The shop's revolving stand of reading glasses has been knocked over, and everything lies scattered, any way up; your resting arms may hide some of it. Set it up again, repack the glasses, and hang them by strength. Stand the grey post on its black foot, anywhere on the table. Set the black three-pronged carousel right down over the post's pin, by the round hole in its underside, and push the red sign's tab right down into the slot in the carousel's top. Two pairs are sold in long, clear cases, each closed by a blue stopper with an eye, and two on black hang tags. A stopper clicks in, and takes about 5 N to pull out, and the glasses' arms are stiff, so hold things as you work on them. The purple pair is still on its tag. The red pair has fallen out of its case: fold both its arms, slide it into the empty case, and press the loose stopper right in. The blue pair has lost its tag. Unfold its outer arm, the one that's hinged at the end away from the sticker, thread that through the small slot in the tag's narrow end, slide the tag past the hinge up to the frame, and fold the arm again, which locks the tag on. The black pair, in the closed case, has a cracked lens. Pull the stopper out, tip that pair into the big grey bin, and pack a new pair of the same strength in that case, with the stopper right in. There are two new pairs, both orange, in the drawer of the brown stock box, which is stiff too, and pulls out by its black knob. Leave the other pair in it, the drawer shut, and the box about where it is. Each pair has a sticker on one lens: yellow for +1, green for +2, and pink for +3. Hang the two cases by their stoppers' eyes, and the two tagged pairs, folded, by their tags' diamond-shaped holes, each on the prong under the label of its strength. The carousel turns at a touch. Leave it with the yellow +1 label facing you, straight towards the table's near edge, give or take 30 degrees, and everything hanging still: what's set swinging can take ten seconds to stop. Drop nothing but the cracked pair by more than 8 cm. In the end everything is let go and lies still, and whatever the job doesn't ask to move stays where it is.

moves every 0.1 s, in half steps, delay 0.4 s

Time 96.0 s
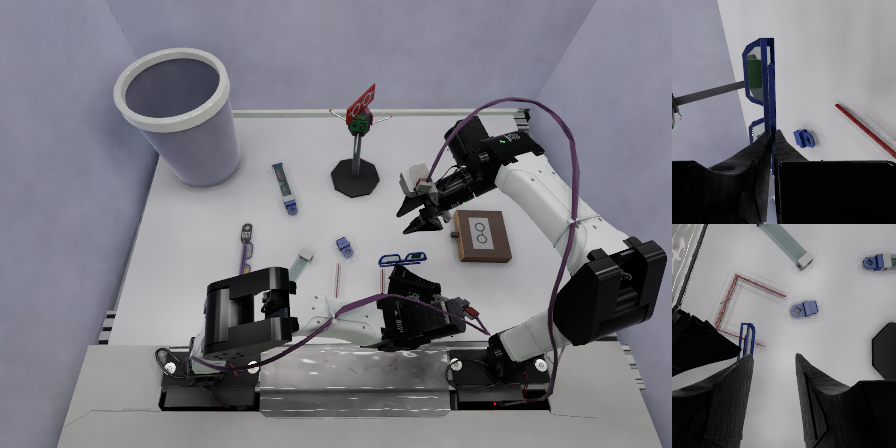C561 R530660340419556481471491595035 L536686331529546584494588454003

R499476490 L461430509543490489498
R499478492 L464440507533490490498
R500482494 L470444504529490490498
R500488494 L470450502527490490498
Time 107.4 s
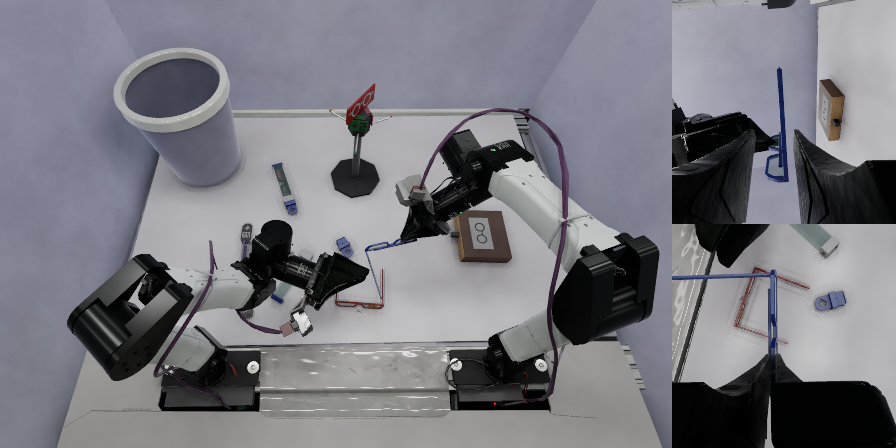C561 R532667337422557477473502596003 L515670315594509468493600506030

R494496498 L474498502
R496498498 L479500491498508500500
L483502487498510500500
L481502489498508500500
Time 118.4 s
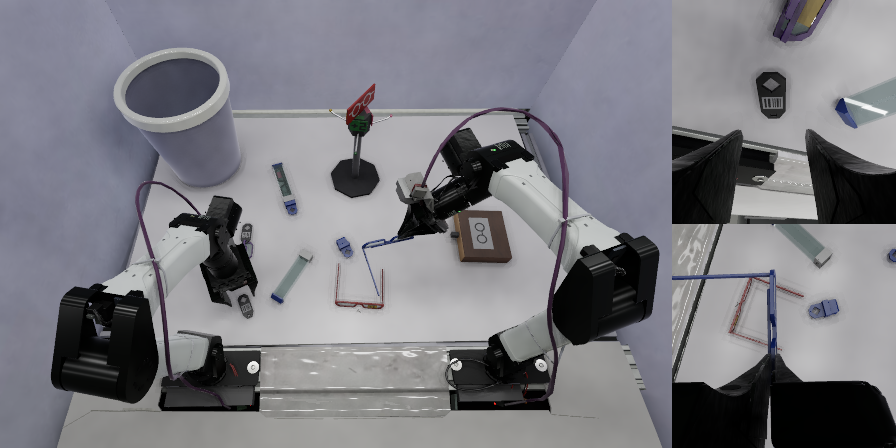C561 R530666338419554477473500596003 L445702317501600499590500543050

L502516498
L500530496
L500536494
L502538500
L503534508
L503534512506500500500
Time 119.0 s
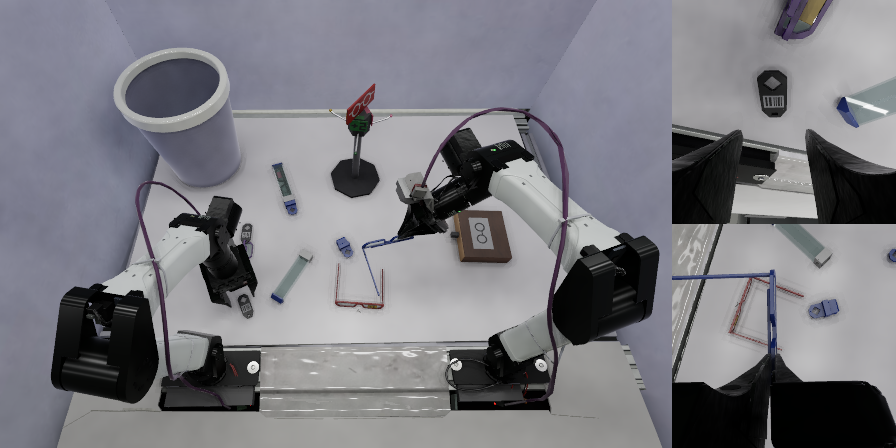C561 R530666338419554477473500596003 L444703316501600498590500543050

L503530510
L503528510
L503528512
L503530510
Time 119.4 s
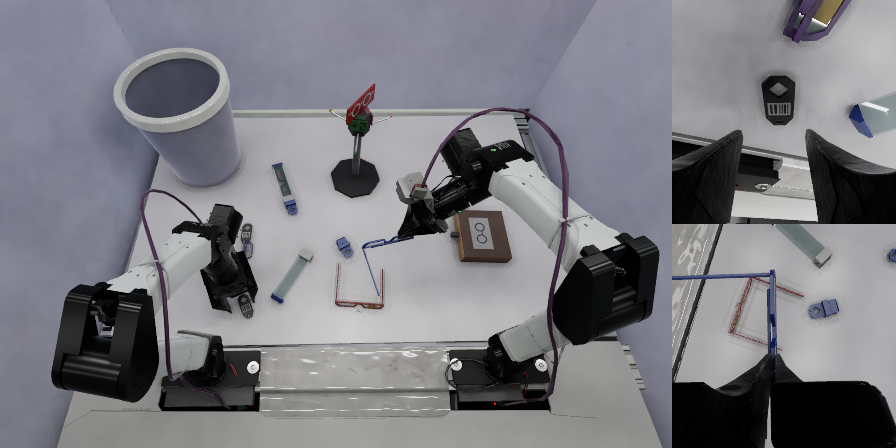C561 R530666338419554477473500596003 L444707314501600497590501543050

L503528510
L503522508
L503516510
L503512510
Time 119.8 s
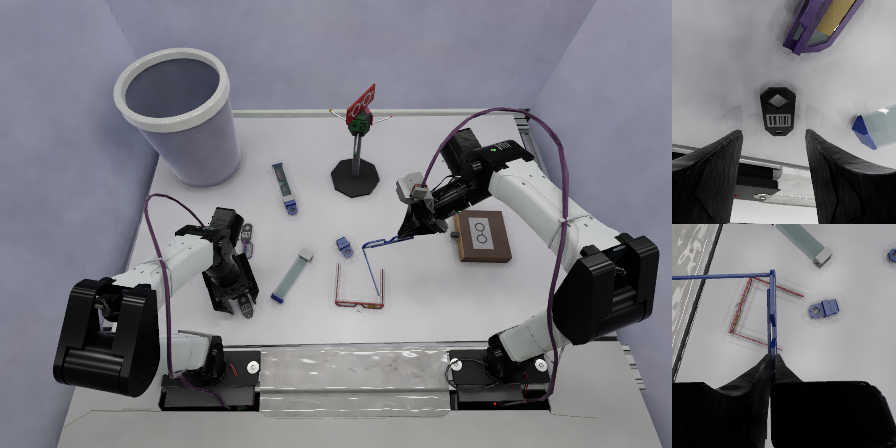C561 R530666338419554477473500596003 L444710314501600498590500543050

L503510508
L502510506
L502510504
L502508504
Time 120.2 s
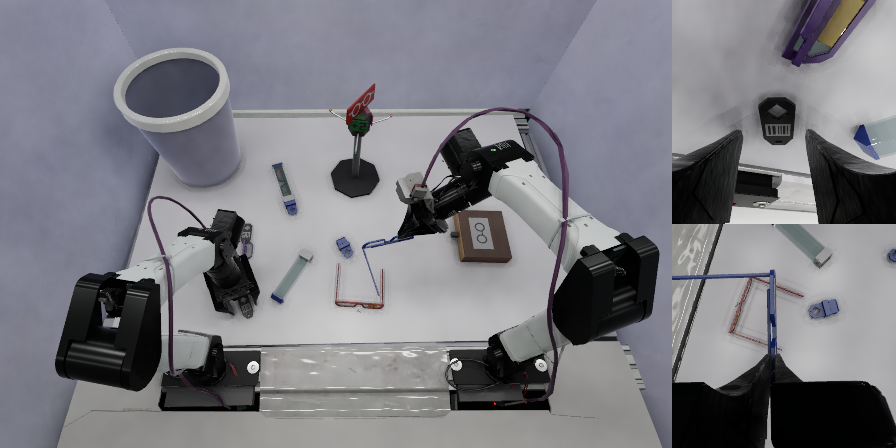C561 R530666338419554477473500596003 L444712315501600498590500543050

L500506502
hold
hold
hold
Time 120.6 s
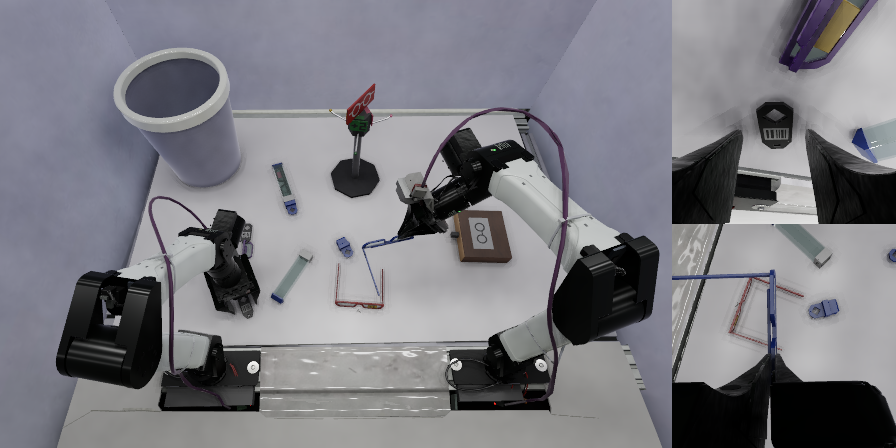C561 R530666338419554477473500596003 L444713315501600499590500543050

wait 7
L500502502502500500460
L500502502502500500460
L500502502500500500460
L500500500500500502476
L500500502500502500476
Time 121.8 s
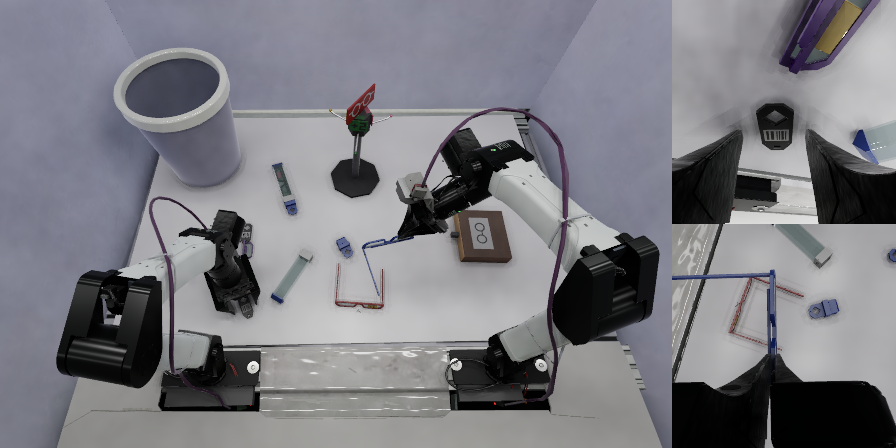C561 R530666338419554477473500596003 L444713315501600499590500543045

L500500502500500500476
hold
hold
hold
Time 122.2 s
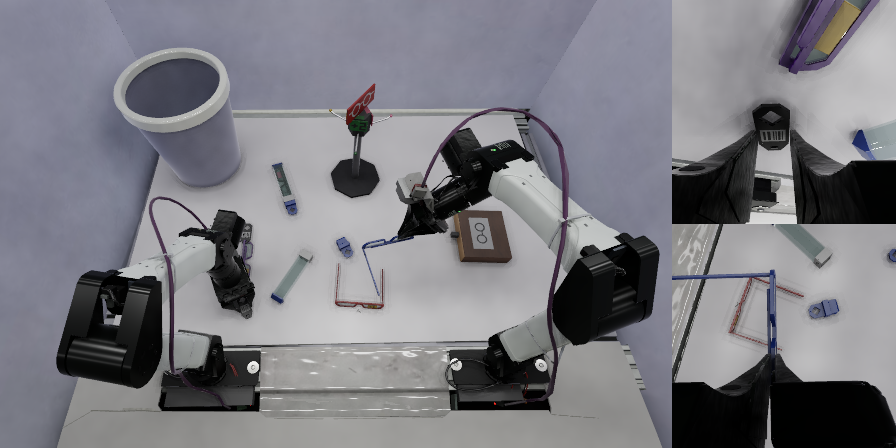C561 R530666338419554477473500596003 L444713315501600499590500543025

hold
R502500500488512501498 L502474502
R502502502476522500498 L504448502
R502504502468530498498 L521426511506496494490
R500504504466532500498 L540406523511488487490
R500504506468530502498 L552408524513486481490
R501502508468530504498 L564412519510482477490
R501498510468530504497 L569416513508480473490
R499498508468530504497 L573414517510478471490
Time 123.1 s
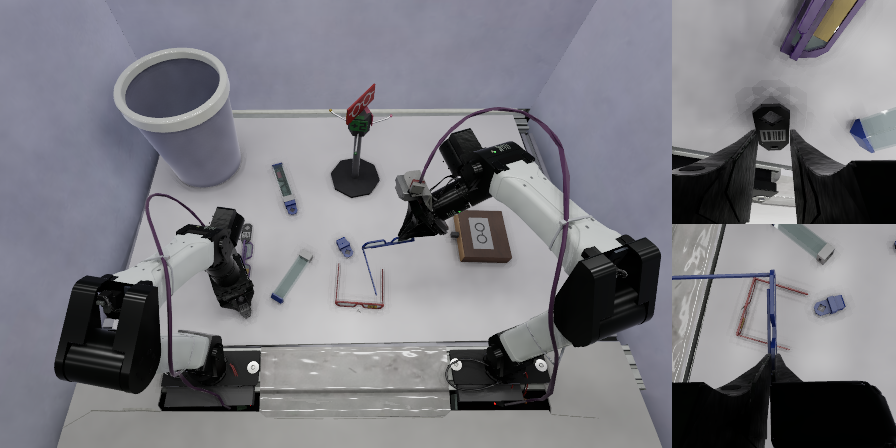C561 R531666337419554479480508598003 L445708316501600499590499544025

R499498508470532504498 L578410520512476469490
R499498508470532504498 L578408524512476469490
R499498508470532506498 L578408524512476469490
R499496512470532506498 L578406524514476469490
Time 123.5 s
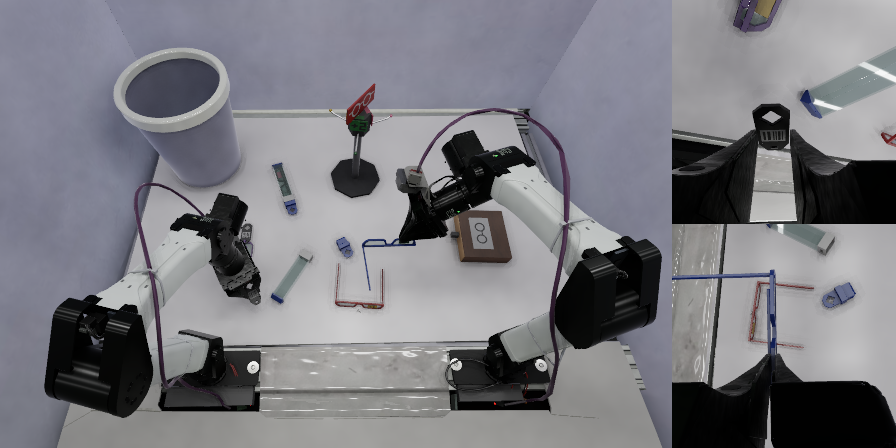C561 R531667337417553482493522597003 L452698320509599507586489549025

R499500512470530506498 L578406524514476469490
R499498512470530506498 L578404524516476467490
R499498512472530506497 L578402526516476467490
R499498512470530504498 L578402528516476467490
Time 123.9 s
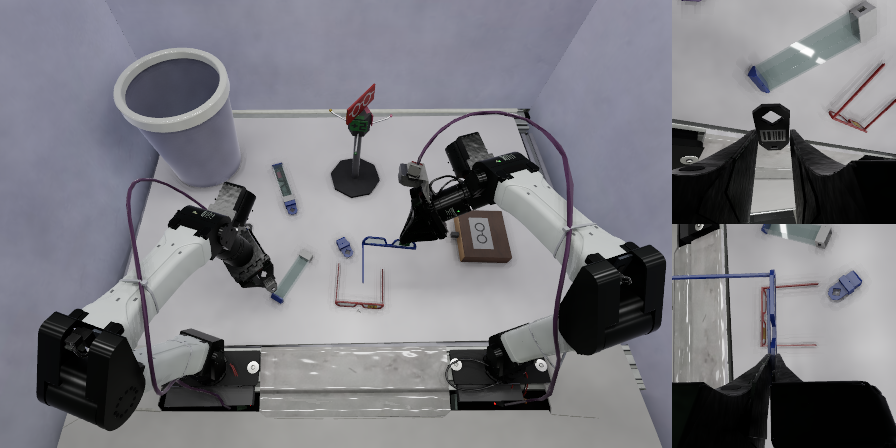C561 R532668337415552487508537593003 L463687324521597515578475557025

R499496514472530504498 L578400530516476467490
R499498514472530504498 L579396534519476465490
R501500514472530504498 L579394538521474464490
R503502514474530504498 L575396539521476464490
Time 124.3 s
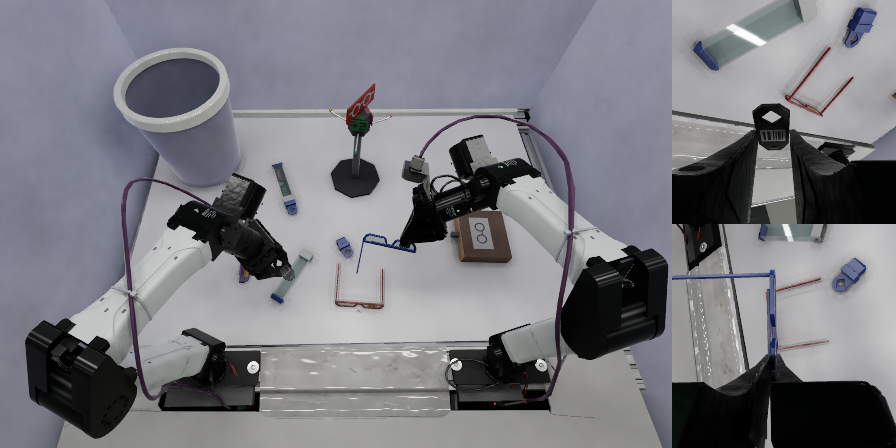C561 R532668337414551491520549585003 L473678326529593522569464563025

R503500516482524503498 L559410534520480470490
R503500516484522503498 L551416534520482474490
R503500516488518501498 L542424531519484479490
R503502516488518501497 L544424529519486479490
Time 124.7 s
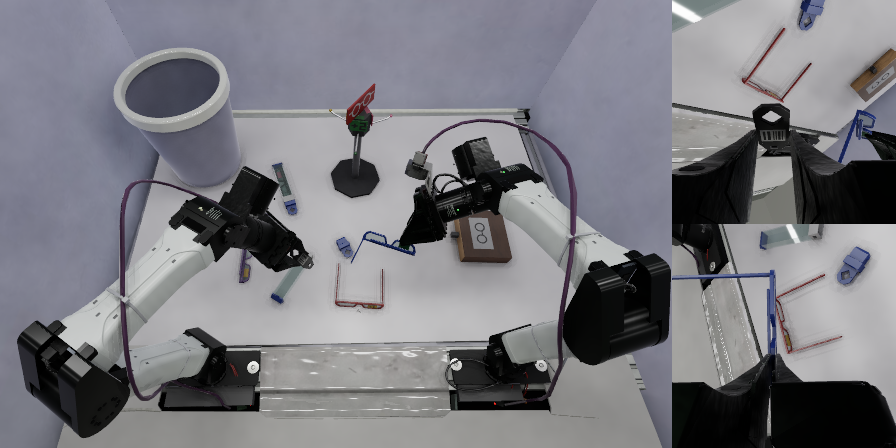C561 R532668337413550495531560574003 L483668329537588529558453567025

R503504516490516501498 L540426529519488479490
R505506516492514501498 L536434527517490481490
R505506516496514500498 L532440526517492483490
R505506516496512500498 L530442524515492485490
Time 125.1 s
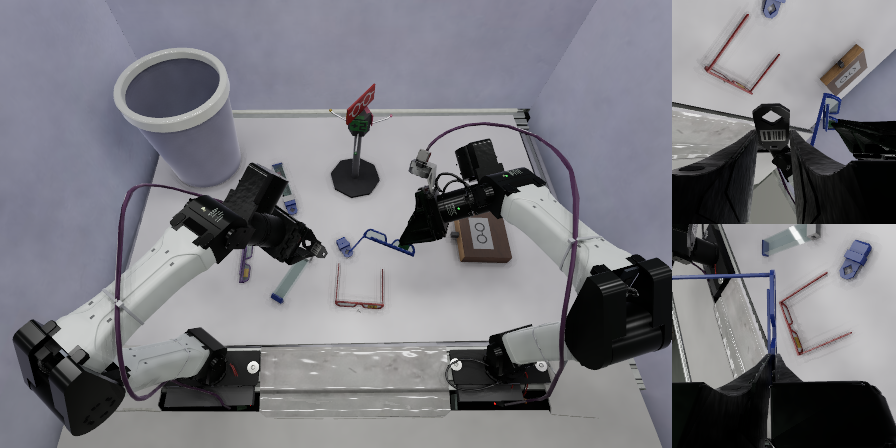C561 R531667337413549498536566566003 L489662331541584535549447569025

R505508516498512498498 L530442522515494485490
R505506518498512498498 L530442522515494485490
R507508518500510498498 L526446520515496487490
R507508518490520499498 L521450519513496487490
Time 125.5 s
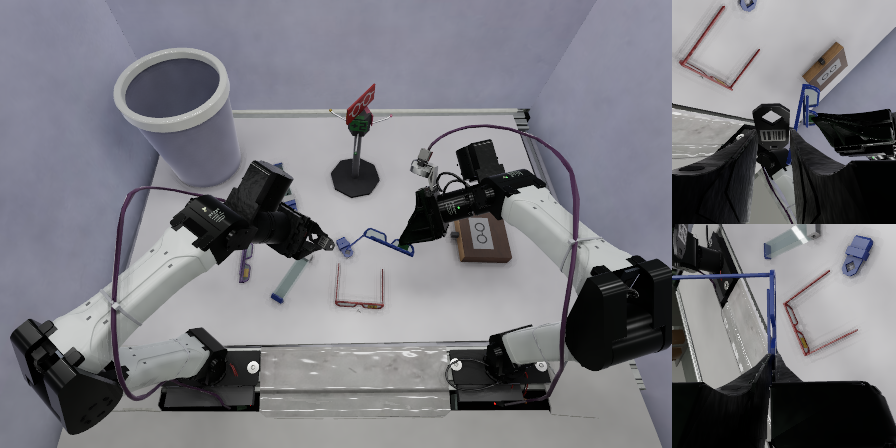C561 R531668337413549499538570561003 L492659333543581539544443570025

R509510517480528497498 L519454517513498489490
R509510517482526497498 L517456515511498489490
R507506520488520499498 L517456515511500491490
R505506520496514498498 L517458513511500491490
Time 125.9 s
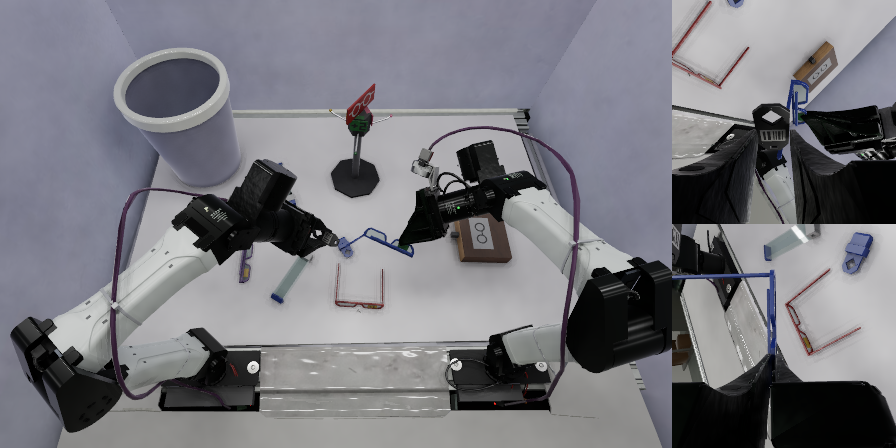C561 R531668337413549500540572557003 L493657334544580541541441570025

R505506520500510500498 L515462511511502491490
R505508518504508500498 L508478505508500493490
R505508518504506500497 L502490502
R505506516504504500498 L500494500
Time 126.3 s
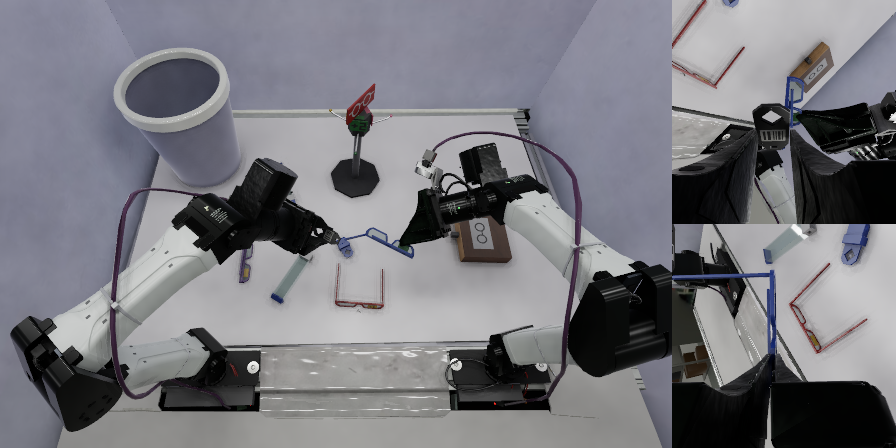C561 R532668337413550502545576547003 L494655335544579543540440570025

R503502512 L498496498
R500502506 L498496498
L498496498
L498496498
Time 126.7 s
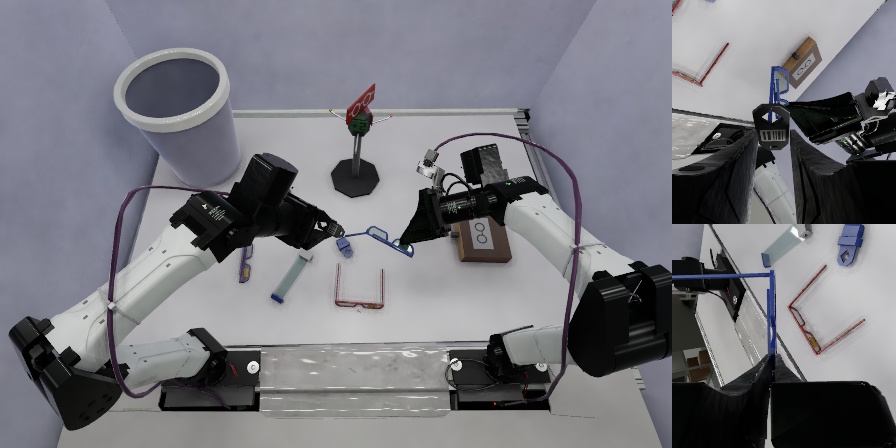C561 R532668338413550505546576545003 L496652336547576545538437567025

hold
hold
hold
hold
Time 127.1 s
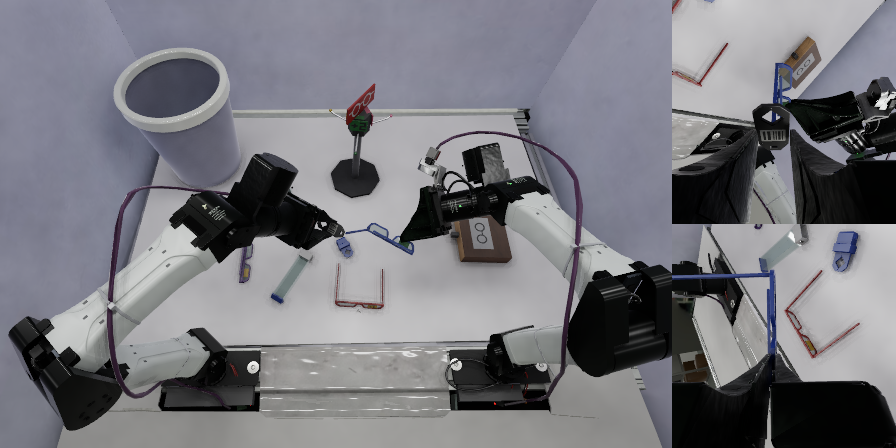C561 R532668339413550506547575547003 L496652336547576545538436567025

hold
hold
L502508502
L504512504502502502490
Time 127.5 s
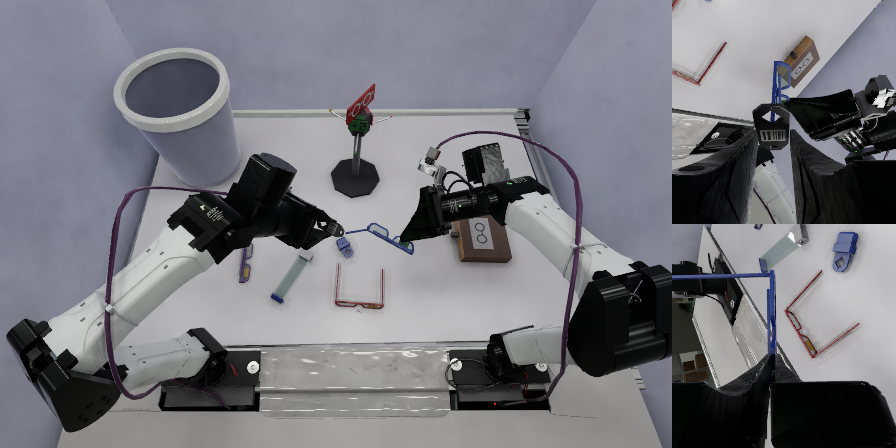C561 R532668339413550506547575547003 L495651336547575546537436567025

L506516506
L509522507
L506524504
L504528502
L502532500498502506490
L500534498496502506490
L500534498497502508490
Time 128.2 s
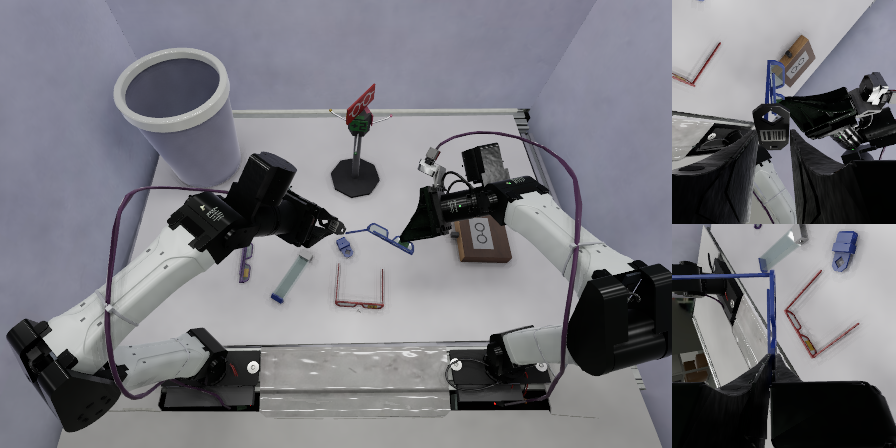C561 R532669339414550506547575546003 L496650337548574548536434565025

L498534496497502508490
L498530496496502506490
L500522498496502506490
L500512502
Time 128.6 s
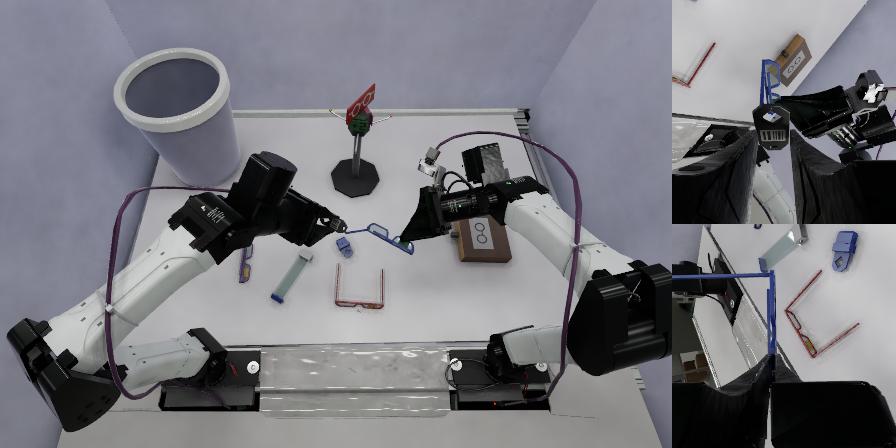C561 R532669339414550506547575546003 L497650337549573548536433565025

L502504502
hold
L500494500
L500494500
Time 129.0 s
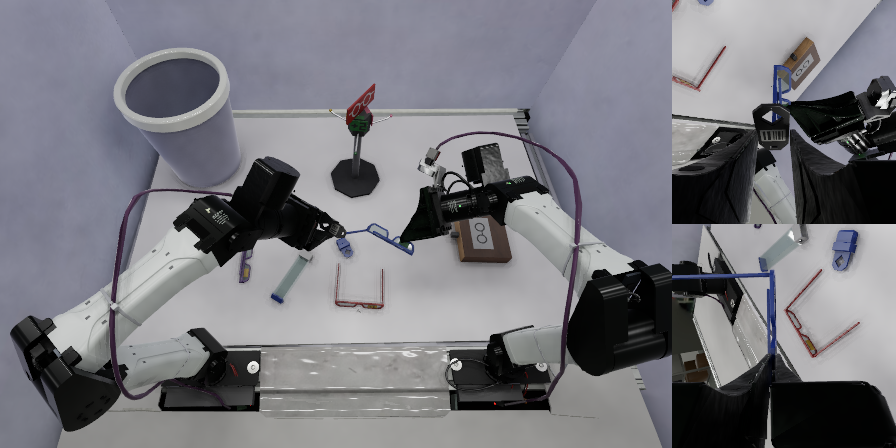C561 R533669339414550506547576546003 L497654337547575547539435566025

L500494500
L500494500
L500494500
L500494500
L500494500
L500494500
L502496504
L504498506
L504498506
L504498506
L504498506
L504498506
L504496504
L504494504
L504494504
L502496502
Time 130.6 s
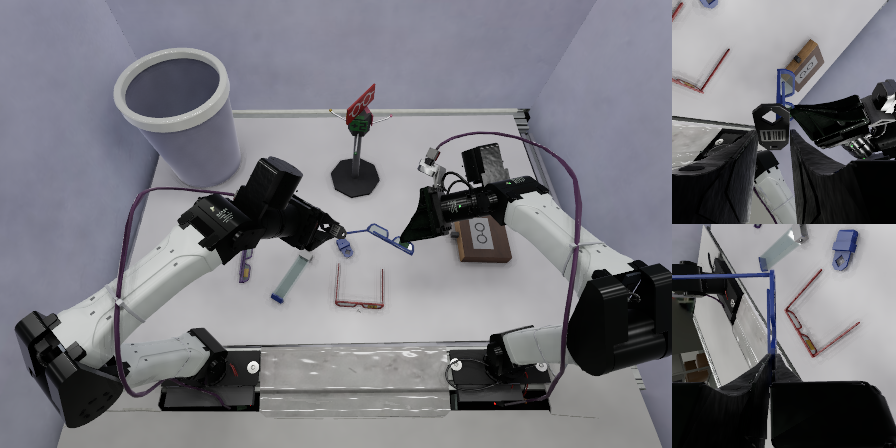C561 R533669339414550506547576546003 L497655337546576546540436566025

hold
hold
hold
L502504500
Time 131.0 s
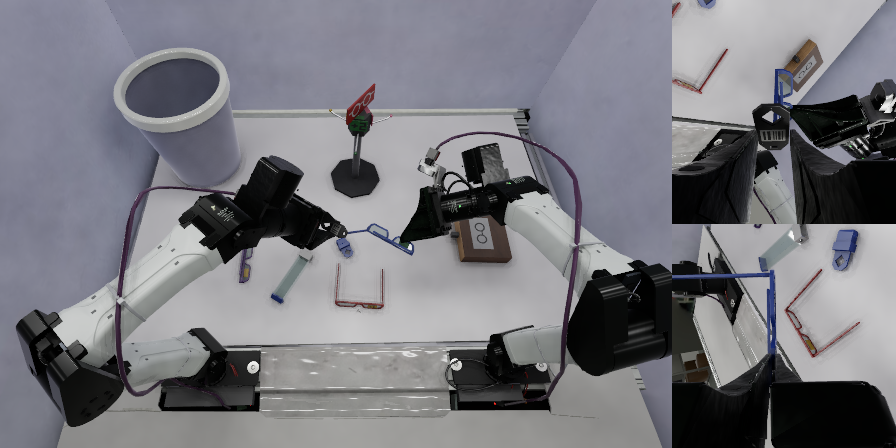C561 R533669339414550506547576546003 L497655338547575547539435565025

L502506500
L502506500
L500508500
L500508500
L498508498
L498510498
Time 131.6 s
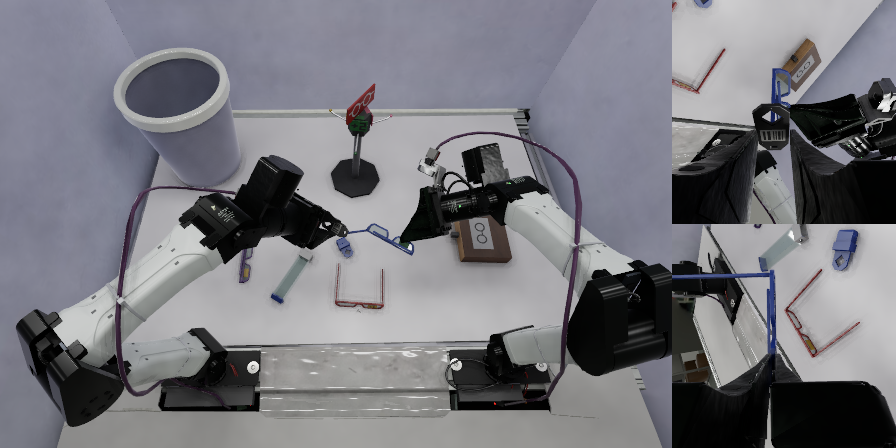C561 R533669339414550506547576546003 L498654338547575547539435565025

L498508498
L498508498
L498508498
L498508498
L498508498
L498508498
L498508498
L498508498
L498508498
L498508498
L498506498
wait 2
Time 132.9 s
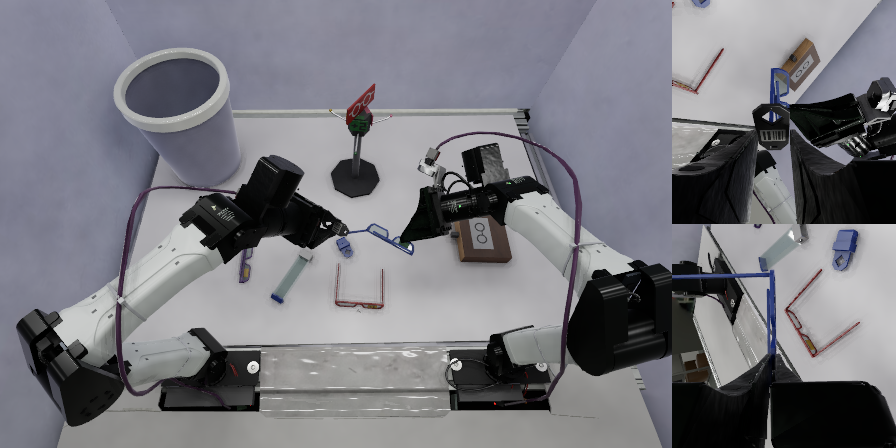C561 R533669339414550506547576546003 L498655338547575547539435565025

hold
hold
L502500502
L504502504
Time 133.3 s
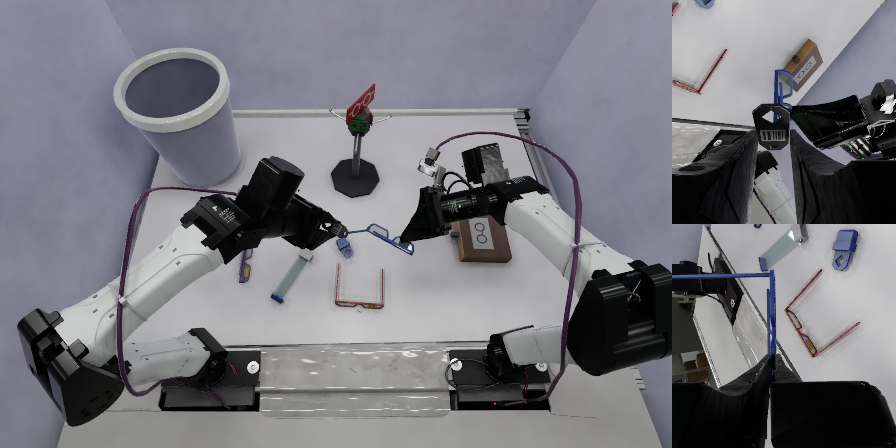C561 R533669339414550506547576546003 L498655338547575546539435566025

L504504504
L504504504
L504502504
L504500502
hold
L502500502
L504502504
L504504504
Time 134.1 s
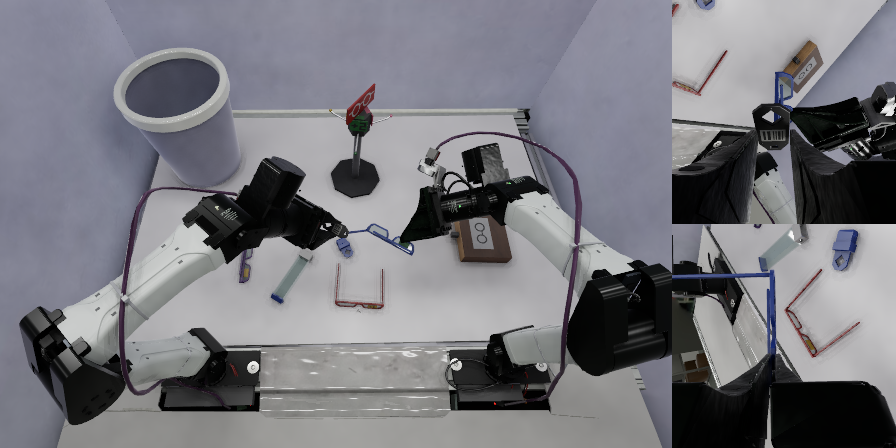C561 R533669339414550506547576546003 L498656338546575546539436566025

L504506504
L504506504
L504502502
L504502502
hold
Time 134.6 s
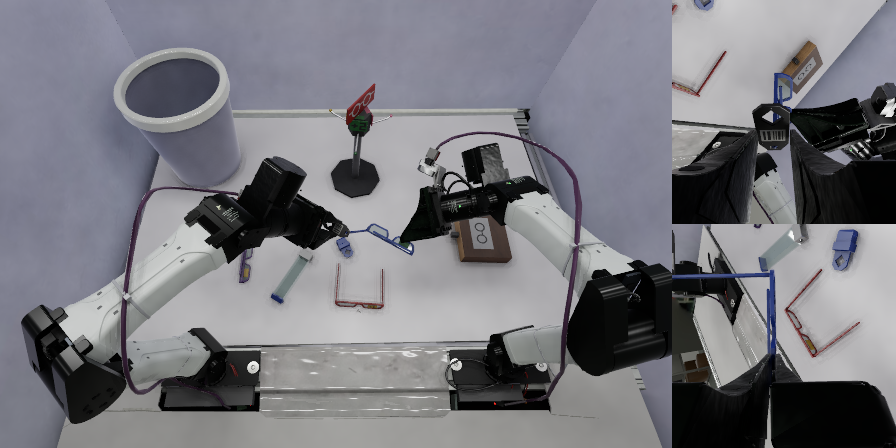C561 R533669339414550506547576546003 L498657339546575546539435566025

hold
hold
hold
L502504502
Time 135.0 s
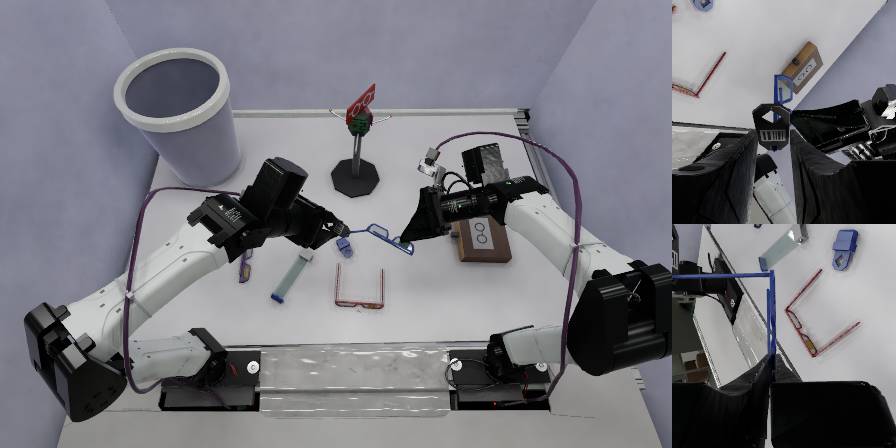C561 R533669339414550506547576546003 L499657339547575547539435565025

L504506506500500498490
L507510508
L509512507498500498490
L513518511
L515524515
L519528519
L521530519
L521530519
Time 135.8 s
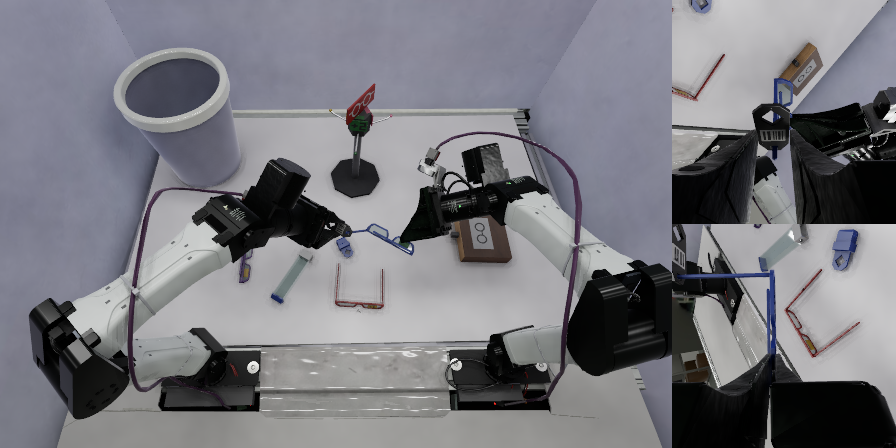C561 R533669339414550506547576546003 L500659340547575547539435566025

L521530519
L515520513
L513518511
L513516509
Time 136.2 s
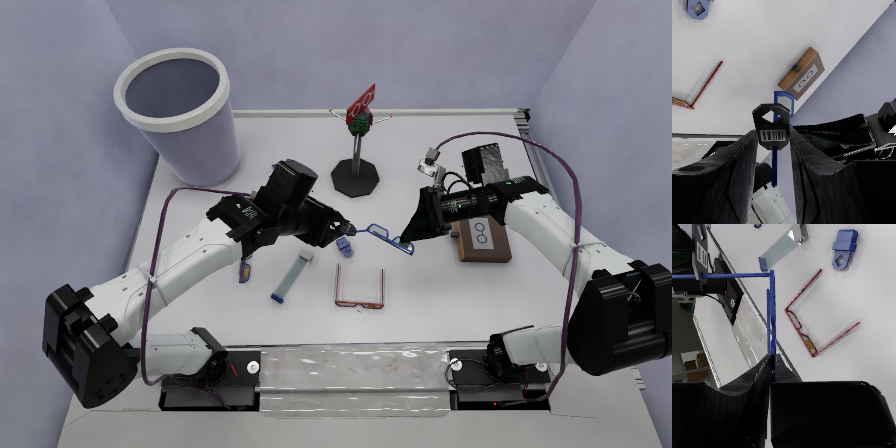C561 R533669339414550506547576546003 L502663343547576546539436566025

L513516511
L511512509
L509510507
L508510505
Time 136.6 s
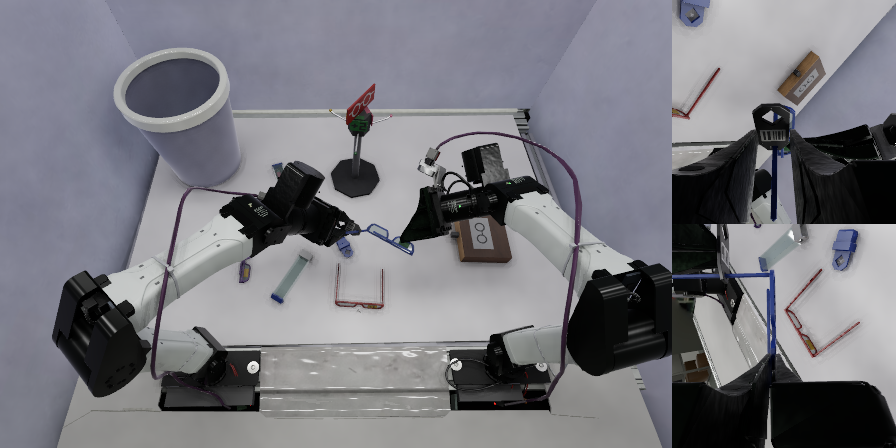C561 R533669339414550506547576546003 L505667345547575546538436566025

L509512507
L511514507
L509510507
L504506504
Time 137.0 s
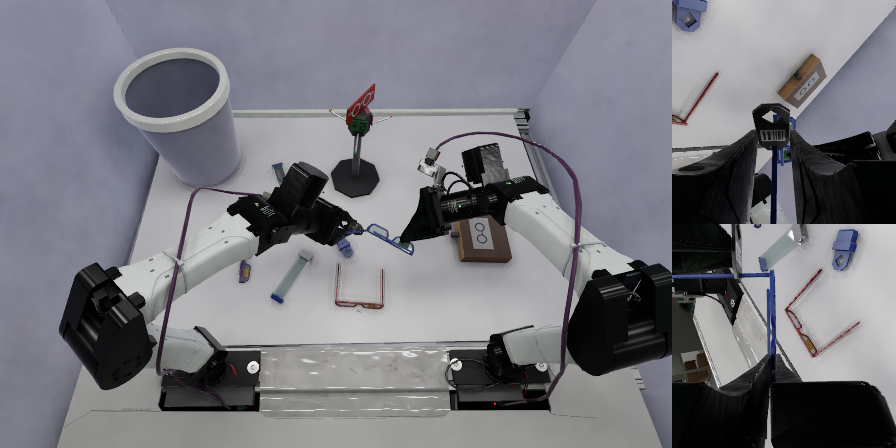C561 R533669339414550506547576546003 L506670347547576546538436566025

hold
hold
hold
hold
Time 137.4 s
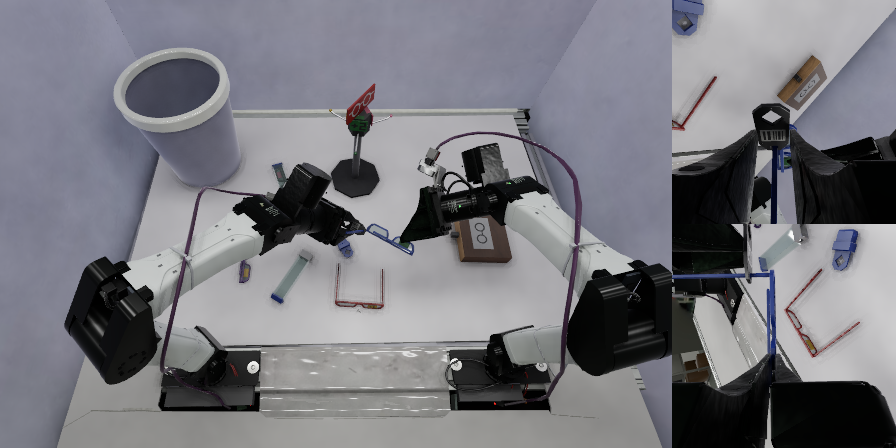C561 R533669339414550506547576546003 L507672348547575546539436566025

L502502502
L504506506
L507510508
L509512507
L509512507
L509512507
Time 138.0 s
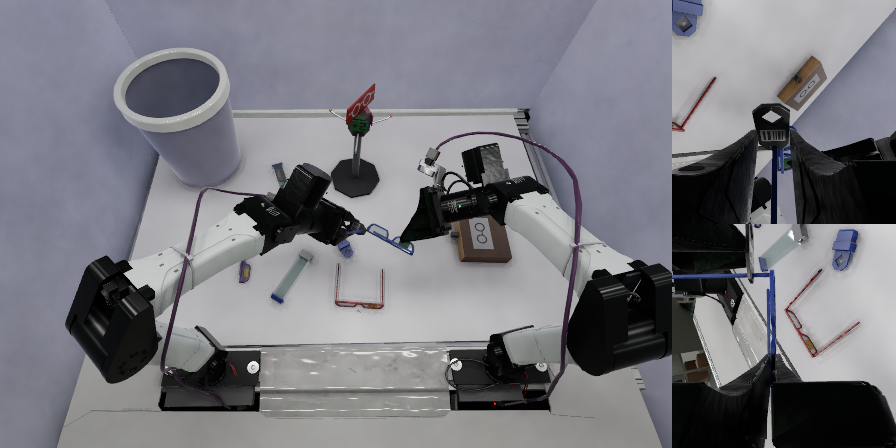C561 R533669339414550506547576546003 L508672348547575546538436566025

L509512507
L509512507
L506508506
L504504504
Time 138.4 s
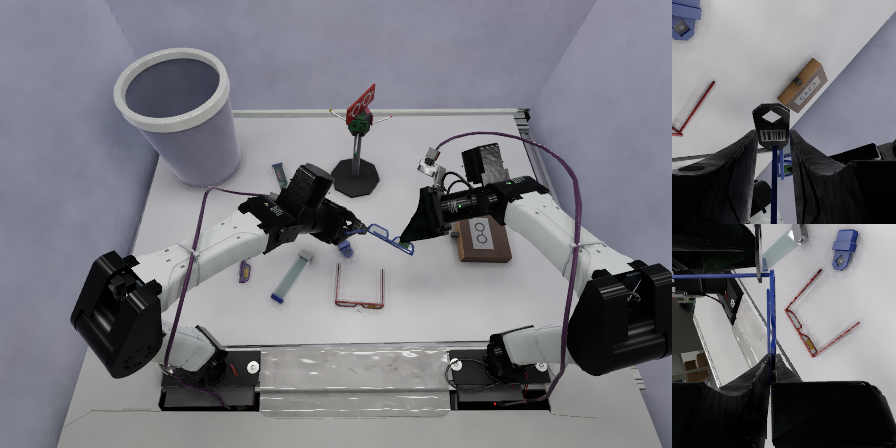C561 R533669339414550506547576546003 L509674349547575546539436566025

hold
hold
hold
hold
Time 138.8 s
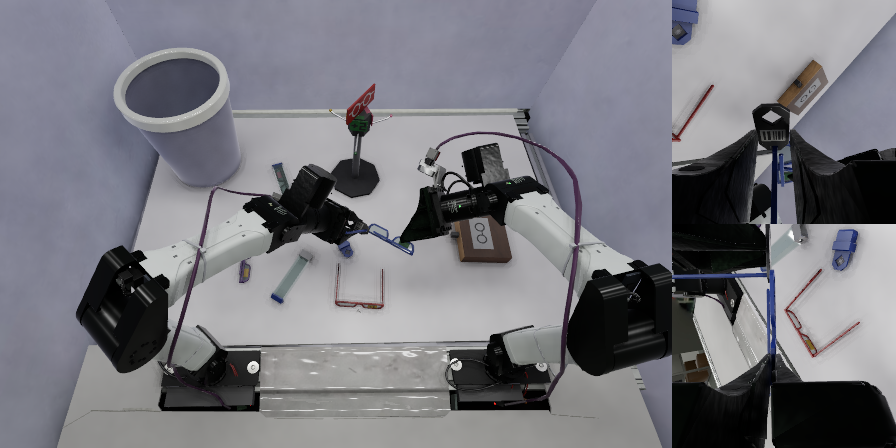C561 R533669339414550506547576546003 L510675350547575546539436566025

L492490497500500500516
L483478491500500500516
L481474487506512506510
L479470485515522513500
L481464483521534519491
L485458483528542522494
L487454485530546522490
